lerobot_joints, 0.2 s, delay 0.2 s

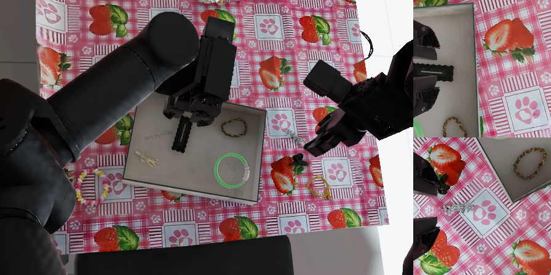R joints -44 -48 60 -106 -76 87 -19, 320 -239 75, 0 0 -100, 75 -66 0, 30. L joints -48 20 -67 -74 124 56 74, 375 48 64, 0 0 -100, -26 -96 0, 24. Camera 154 212 858, 21 -25 -95, -8 -97 23
{"right_j1.pos": -43.7, "right_j2.pos": -48.1, "right_j3.pos": 59.9, "right_j4.pos": -105.9, "right_j5.pos": -75.5, "right_j6.pos": 87.1, "right_j7.pos": -19.0, "right_grip.pos": 37, "left_j1.pos": -48.1, "left_j2.pos": 20.4, "left_j3.pos": -66.7, "left_j4.pos": -74.3, "left_j5.pos": 123.8, "left_j6.pos": 55.5, "left_j7.pos": 73.8, "left_grip.pos": 29}

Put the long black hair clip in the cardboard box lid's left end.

{"right_j1.pos": -43.7, "right_j2.pos": -48.1, "right_j3.pos": 59.9, "right_j4.pos": -105.9, "right_j5.pos": -75.5, "right_j6.pos": 87.1, "right_j7.pos": -19.0, "right_grip.pos": 36, "left_j1.pos": -46.8, "left_j2.pos": 21.2, "left_j3.pos": -69.5, "left_j4.pos": -76.6, "left_j5.pos": 120.5, "left_j6.pos": 54.8, "left_j7.pos": 70.6, "left_grip.pos": 51}
